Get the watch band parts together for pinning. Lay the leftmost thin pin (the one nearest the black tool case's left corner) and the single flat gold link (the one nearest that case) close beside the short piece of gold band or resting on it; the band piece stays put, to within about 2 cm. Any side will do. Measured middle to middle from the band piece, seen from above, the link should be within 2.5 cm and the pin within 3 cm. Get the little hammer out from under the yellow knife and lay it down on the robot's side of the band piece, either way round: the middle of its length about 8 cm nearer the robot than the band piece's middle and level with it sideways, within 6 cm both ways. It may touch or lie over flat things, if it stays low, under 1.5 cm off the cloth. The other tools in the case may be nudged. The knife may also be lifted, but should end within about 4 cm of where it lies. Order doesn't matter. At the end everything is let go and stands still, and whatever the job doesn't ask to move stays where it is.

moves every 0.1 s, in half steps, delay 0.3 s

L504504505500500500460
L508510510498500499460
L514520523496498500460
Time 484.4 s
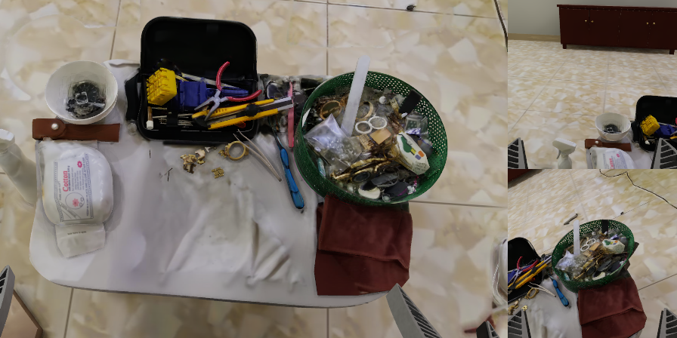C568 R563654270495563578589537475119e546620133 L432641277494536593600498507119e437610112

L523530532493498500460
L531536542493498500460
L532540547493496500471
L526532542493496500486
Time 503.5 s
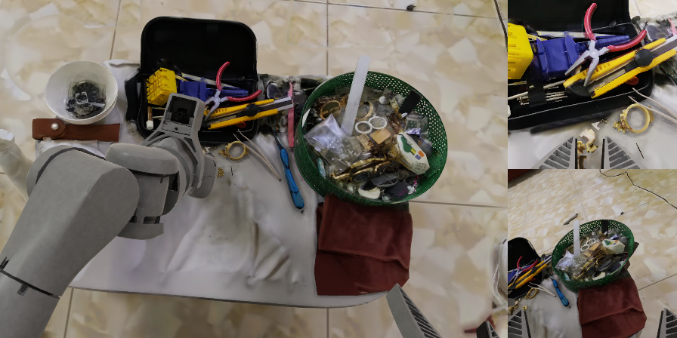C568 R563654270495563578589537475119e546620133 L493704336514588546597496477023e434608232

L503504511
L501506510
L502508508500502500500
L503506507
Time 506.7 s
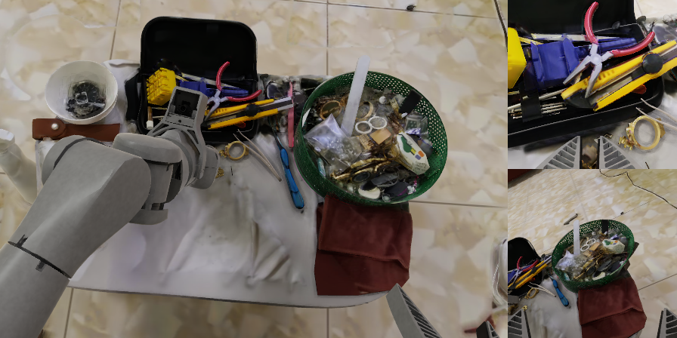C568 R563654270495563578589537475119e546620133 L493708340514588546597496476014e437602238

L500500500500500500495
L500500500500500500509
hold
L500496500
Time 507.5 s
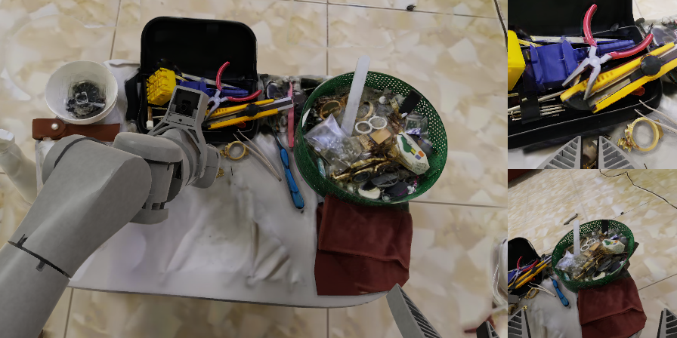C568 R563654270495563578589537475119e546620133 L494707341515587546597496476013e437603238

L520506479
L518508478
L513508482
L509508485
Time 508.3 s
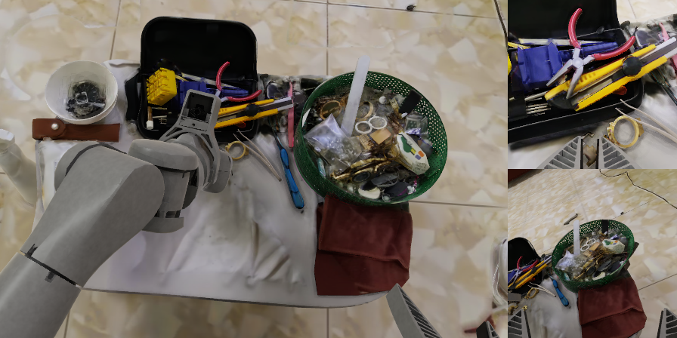C568 R563654270495563578589537475119e546620133 L498706338514587547597497476013e438605236

L502512492
L501510494
L501506494
L500506496500500500514
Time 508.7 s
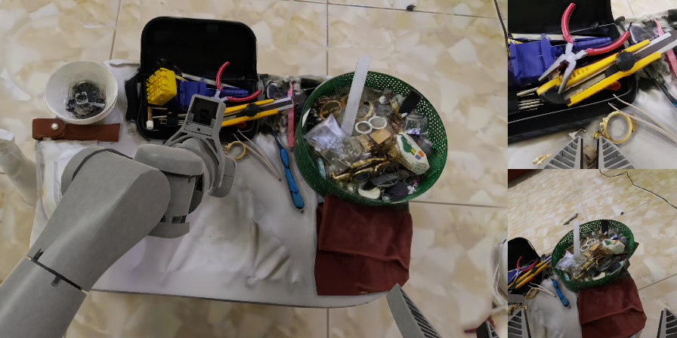C568 R563654270495563578589537475119e546620133 L499707337514587546597497476013e439606235

L500506496500500500509
L499504497
hold
hold
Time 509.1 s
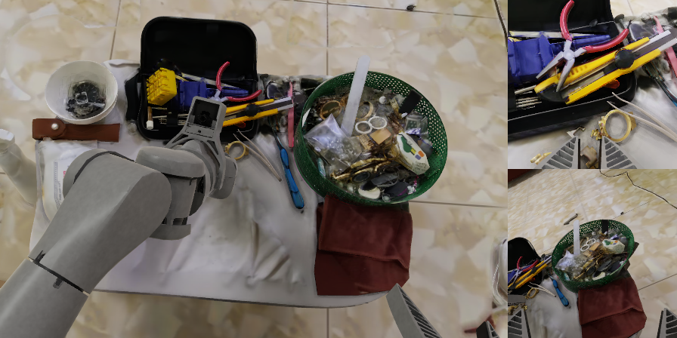C568 R563654270495563578589537475119e546620133 L499707337515587546597497476020e439606235

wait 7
L500494500
L500486500
L494474499
L490466497498496499500
L475476499502490501491
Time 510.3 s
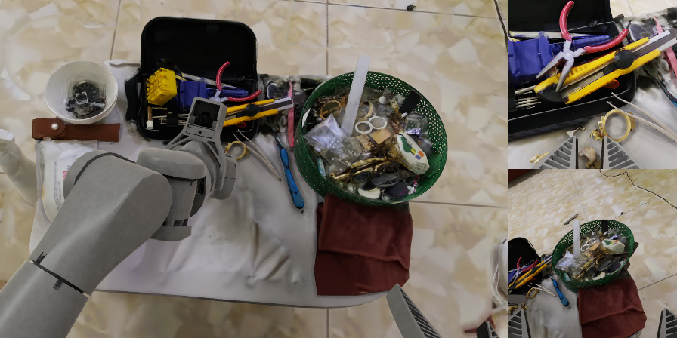C568 R563654270495563578589537475119e546620133 L499707337514587547597497476022e439606235

L464488497503486502491
L448496497504480500500
L436496499504474500500
L459500499503482499500
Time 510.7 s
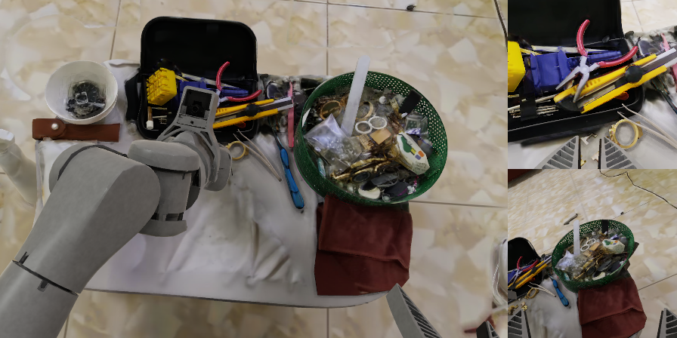C568 R563654270495563578589537475119e546620133 L495701338511586549598498481015e437608233

L468502499503486499500
L461498507504484500500
L458498507504484500500
L474498505502490501500
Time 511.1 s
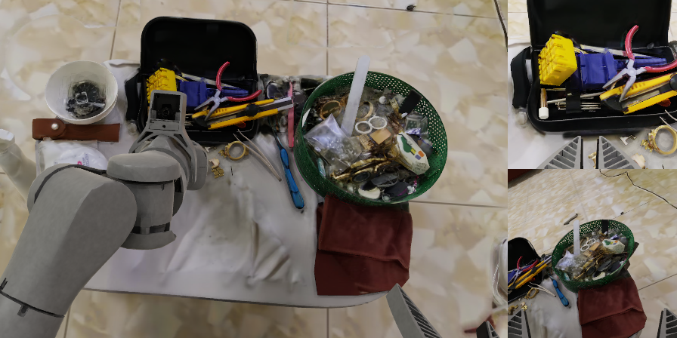C568 R563654270495563578589537475119e546620133 L484700339503585553600499495013e435614227

L479502508
L482502515500496500500
L480498518e503498502
L485496517503496499500e507502500
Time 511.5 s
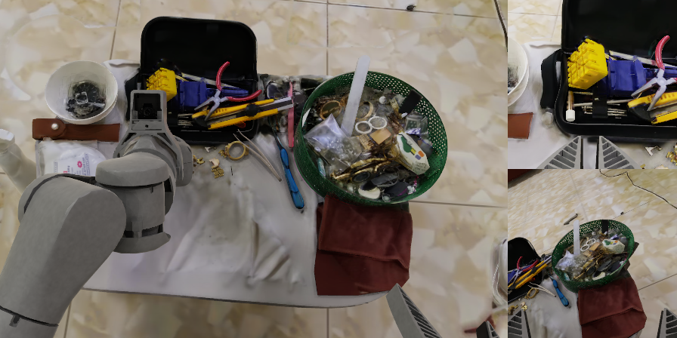C568 R563654270495563578589537475119e546620133 L478700340498584555600500504013e434616225

L499500506
L498504503
L492502509
L490498513
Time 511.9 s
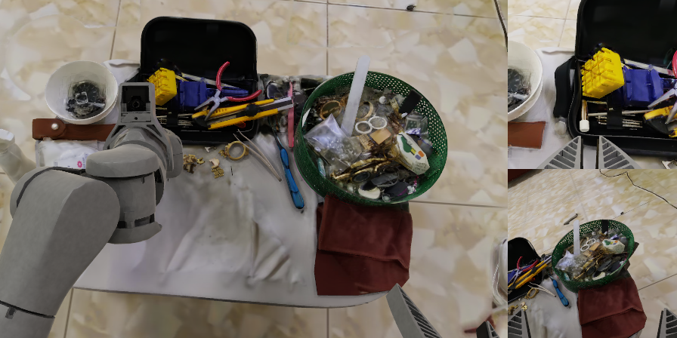C568 R563654270495563578589537475119e546620133 L474700343496583556600500506013e435615226

L492496514
L496496511
L498496508
L500496504
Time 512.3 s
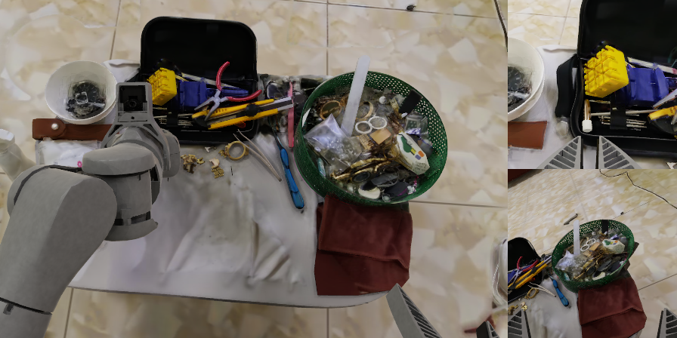C568 R563654270495563578589537475119e546620133 L473701344496583555600500507013e434615226

L501496503
L502496504
L502496504
hold
hold
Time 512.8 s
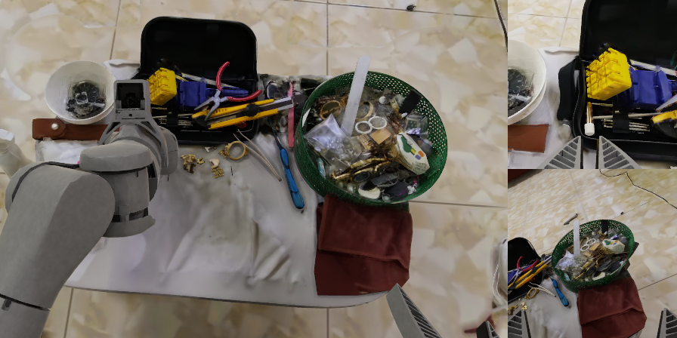C568 R563654270495563578589537475119e546620133 L472701344496583555600500507013e434614227

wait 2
L500500504
L499502509
L501502522500498500500
L500504531
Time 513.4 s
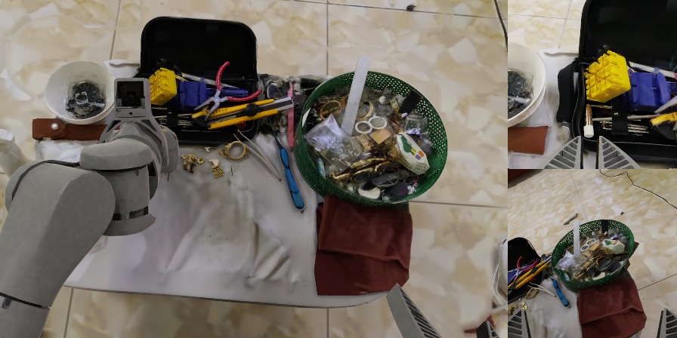C568 R563654270495563578589537475119e546620133 L473700345496583555600500506013e434614227

L501502538
L500500539502496501500
L501502529
L506506518
